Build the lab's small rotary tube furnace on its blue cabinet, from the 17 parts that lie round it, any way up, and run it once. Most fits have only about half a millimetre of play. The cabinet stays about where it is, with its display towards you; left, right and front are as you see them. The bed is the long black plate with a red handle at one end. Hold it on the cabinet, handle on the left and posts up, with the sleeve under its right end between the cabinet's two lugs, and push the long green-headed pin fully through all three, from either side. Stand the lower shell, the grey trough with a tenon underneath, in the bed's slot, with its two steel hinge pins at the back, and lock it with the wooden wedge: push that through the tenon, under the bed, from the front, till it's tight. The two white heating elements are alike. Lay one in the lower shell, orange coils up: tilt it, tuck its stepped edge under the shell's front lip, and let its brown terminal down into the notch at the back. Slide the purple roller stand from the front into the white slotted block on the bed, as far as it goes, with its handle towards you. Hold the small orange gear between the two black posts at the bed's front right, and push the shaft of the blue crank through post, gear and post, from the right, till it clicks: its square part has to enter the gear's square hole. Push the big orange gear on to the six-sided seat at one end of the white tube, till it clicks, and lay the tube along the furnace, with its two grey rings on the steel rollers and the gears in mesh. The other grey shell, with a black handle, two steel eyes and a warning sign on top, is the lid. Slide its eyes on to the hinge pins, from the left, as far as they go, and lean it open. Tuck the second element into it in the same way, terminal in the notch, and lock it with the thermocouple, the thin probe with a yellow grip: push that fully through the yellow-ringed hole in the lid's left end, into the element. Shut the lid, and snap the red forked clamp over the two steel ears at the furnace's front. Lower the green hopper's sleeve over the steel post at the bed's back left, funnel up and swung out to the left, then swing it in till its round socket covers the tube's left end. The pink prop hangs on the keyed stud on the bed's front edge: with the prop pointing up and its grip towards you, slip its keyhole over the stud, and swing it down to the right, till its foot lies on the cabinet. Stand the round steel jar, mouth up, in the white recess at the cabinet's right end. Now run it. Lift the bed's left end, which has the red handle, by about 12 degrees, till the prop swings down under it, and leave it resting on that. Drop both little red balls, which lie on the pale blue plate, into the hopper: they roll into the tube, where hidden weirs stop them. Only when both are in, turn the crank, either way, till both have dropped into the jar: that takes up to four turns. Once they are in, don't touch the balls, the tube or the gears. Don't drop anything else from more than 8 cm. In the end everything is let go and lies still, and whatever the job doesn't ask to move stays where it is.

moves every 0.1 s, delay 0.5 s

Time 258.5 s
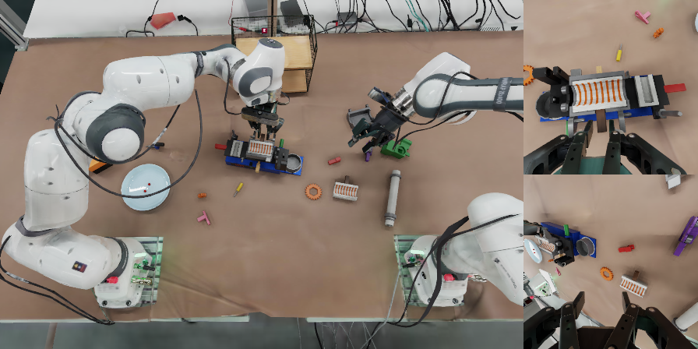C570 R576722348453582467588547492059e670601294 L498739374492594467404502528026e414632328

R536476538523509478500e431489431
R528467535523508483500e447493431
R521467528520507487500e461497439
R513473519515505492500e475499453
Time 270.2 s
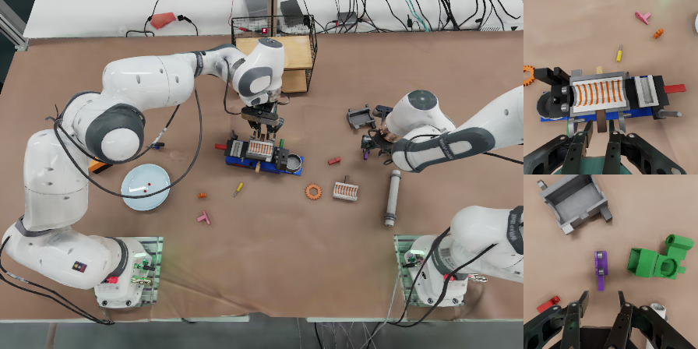C570 R601750359501600502597499478047e641595296 L498739374492594466404502527026e414632328

R492520503
R493518503
R493516504
R494515503
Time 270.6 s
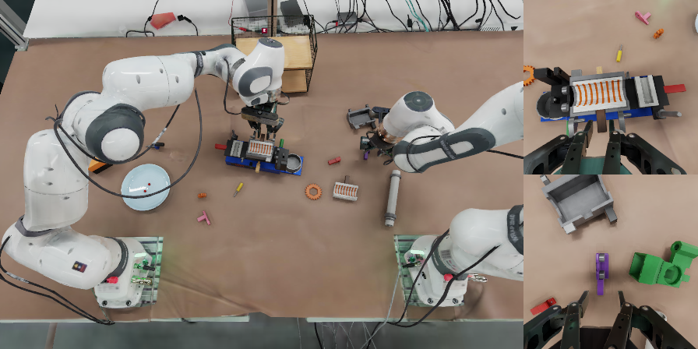C570 R601753359502600502598498483047e642597300 L498739374492594466404502527026e414632328

R494515503
R495514503
R495514503
R495512503
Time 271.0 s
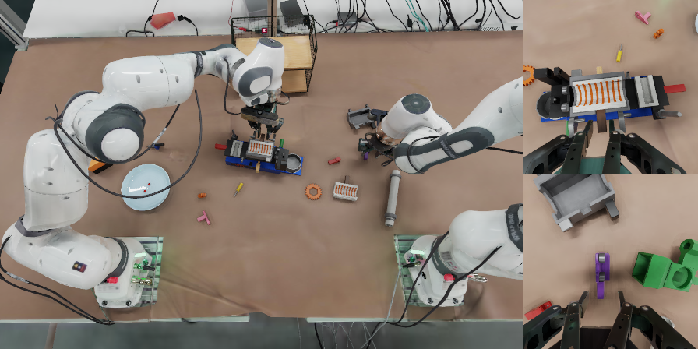C570 R600757359501600501598499482047e643599305 L498739374492594466404502527026e414632328

R495511502
R495510502
R495509502
R495509502
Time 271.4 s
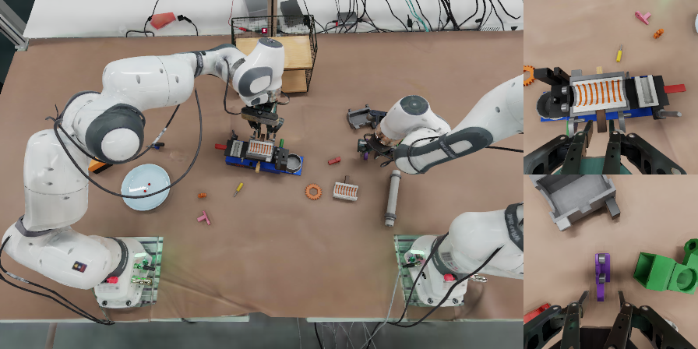C570 R600758360501600501598499482047e643600307 L498739374492594466404502527026e414632328

R495509502
R496508502
R497507502
R499504501
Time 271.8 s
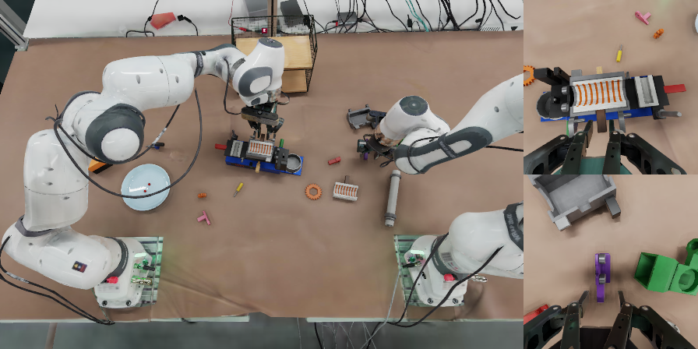C570 R600759360501600501598500482047e643601308 L498739374492594466404502527026e414632328

hold
hold
R501497500
R502497500
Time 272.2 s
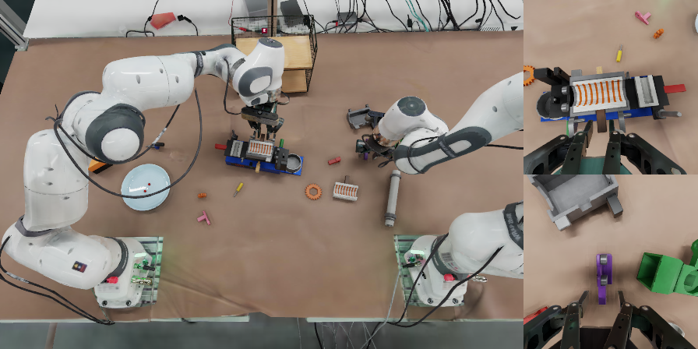C570 R599761360500600501598500482047e644602310 L498739374492594466404502527026e414632328

R502497500
R502497500
R502497500
R502497500
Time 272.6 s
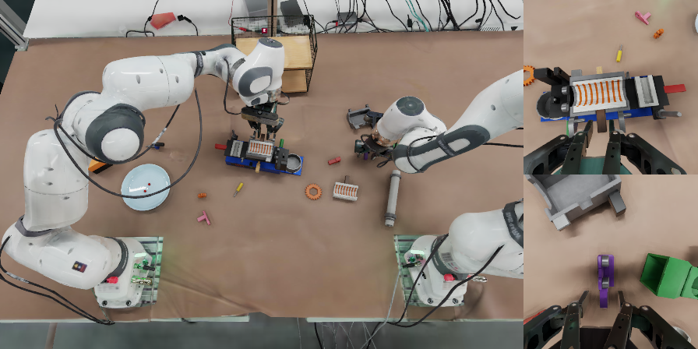C570 R598762360500600500598500482047e644604312 L498739374492594466404502527026e414632328

R502497500
R502497500
R502497500
R502497500
R502497499
R501498499
R501499498
R500500497
R500500497
R500500497
R501500498
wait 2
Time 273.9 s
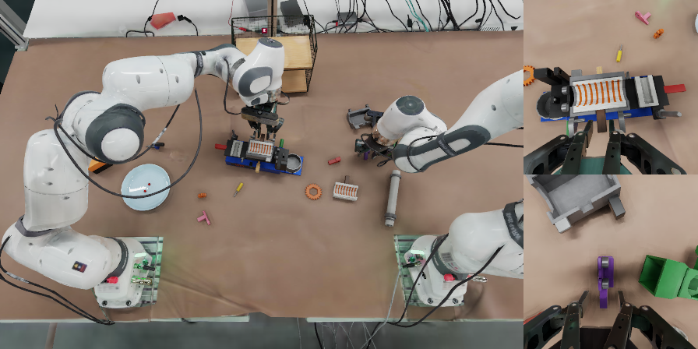C570 R598761361500600501598500482047e644603311 L498739374492594466404502527026e414632328

R500500500500500500460
R500500500500500500460
R500500500500500501460
R500500500500500501469
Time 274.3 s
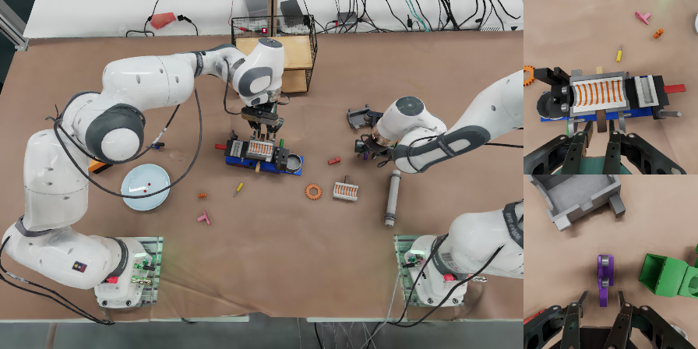C570 R598761360501600501598499482047e644603311 L498739374492594466404502527026e414632328

R500500500500500501485
R500500500500500501488
R500500500500500501488
R500500500500500501488
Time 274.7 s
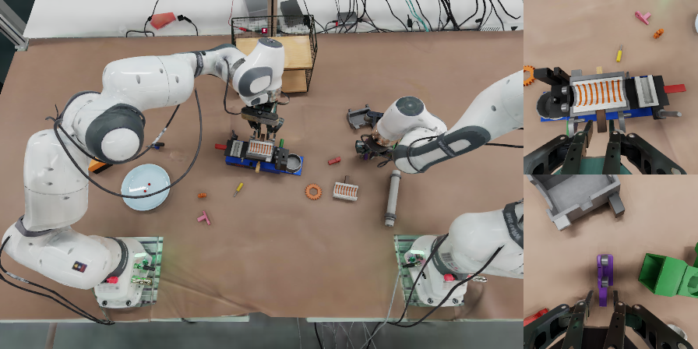C570 R599761360501600501598499482023e644603311 L498739374492594466404502527026e414632328

hold
hold
hold
hold
hold
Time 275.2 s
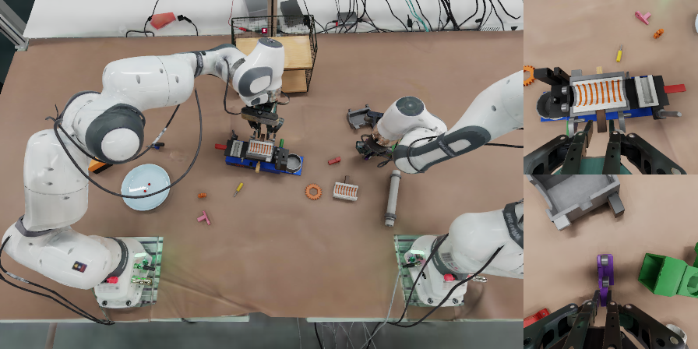C570 R599761360501600501598499482012e644603311 L498739374492594466404502527026e414632328

hold
hold
hold
R500489501 L501491504
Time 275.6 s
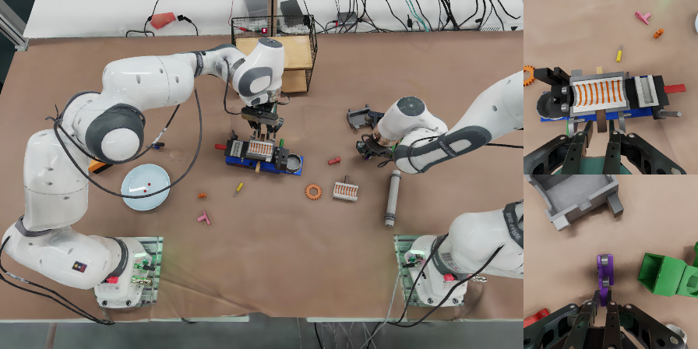C570 R599761360500600501598500482012e644603310 L498739374492594466404502527026e414632328

R500479501 L501481507
R496463499 L501472510499495499500
R495451497 L499465511499490499500
R489449494501500496490 L492466508498486499500
R486451492501500494490 L486470505497484499500
R483456491502500494490 L481475500496483500500
R487467494502500495490 L482483496497487501500
R483470496502500495490 L480488493497486501500
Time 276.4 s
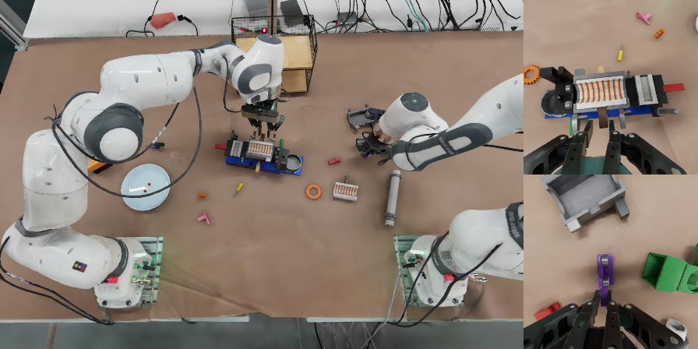C570 R596756360496600500598504482012e644600306 L499736375495594466403504526026e413631328

R477470496502500496490 L480490491498485500500
R467468495 L477491490497483499500
R467471498 L479492491498487500500
R462469498 L476493491498486500500
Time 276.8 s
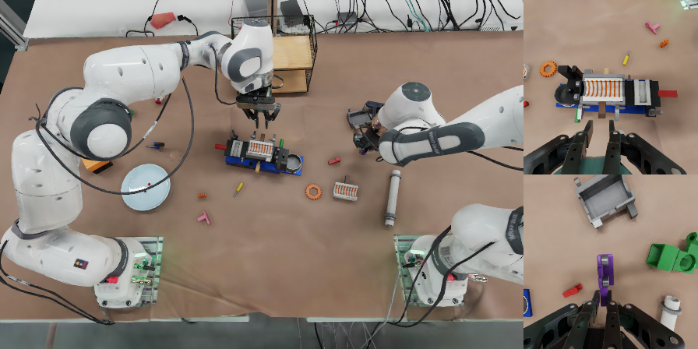C570 R589742357497600499598503481012e635593290 L497727378503593463401508512026e409627328

R457469497 L476493491497485500500
R451468495 L475494490497484500500
R457472496 L478495491497487501500
R454473494500503502490 L478495491497487501475
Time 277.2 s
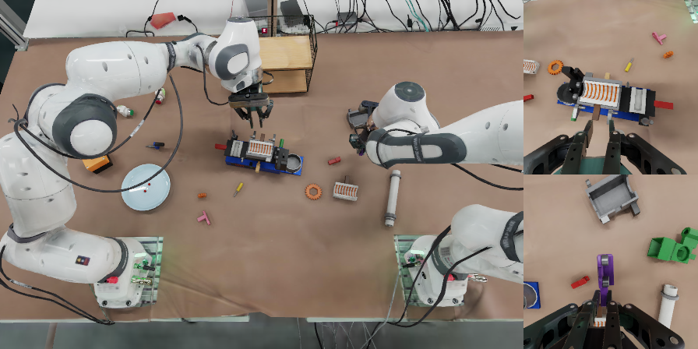C570 R584736355501600500598499481012e625591278 L492725378510591461401510499026e403622327

R452474493500503502490 L478495490496485500475
R447473491499503501490 L477495490496484499476
R455476493499503501490 L480496492497487500491
R453477494499503501490 L478497492497487500500
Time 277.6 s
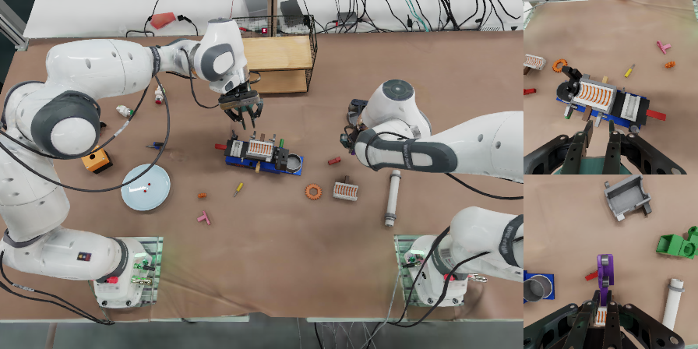C570 R575731353502600501599499483012e621592271 L485725376517590459402512486026e398616324

R453478495 L479497491496486500500
R449478495 L477497491495485500500
R455480497 L481497492496487500500
R451480497498502504490 L480498493495487500500
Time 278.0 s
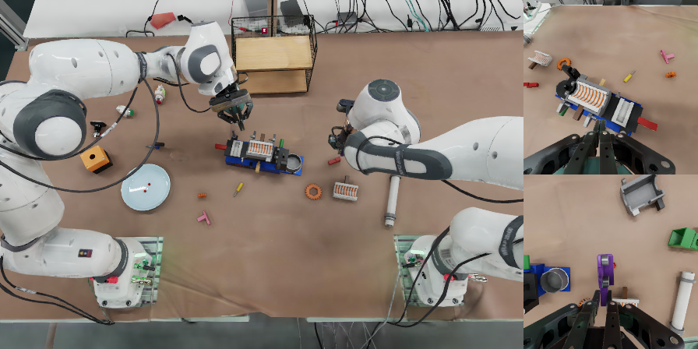C570 R564727350501600501598499483012e619592269 L479725375524587457405513473000e393612322

R459481499496502506490 L488496494497491501500
R455480499497502505490 L486497493496490500500
R448477496497503505490 L485498493495488500500
R451477497498502504490 L486498494496489500500
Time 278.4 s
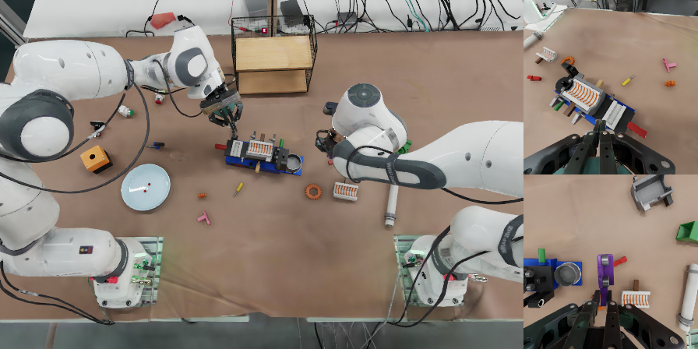C570 R554724346504600504598497482012e617592269 L473725373531584456409512460000e389609319

R448479500 L483501495495488500500
R446482501 L482503494494487500500
R441483501 L481504494493486500500
R448484503 L484503495495489500500
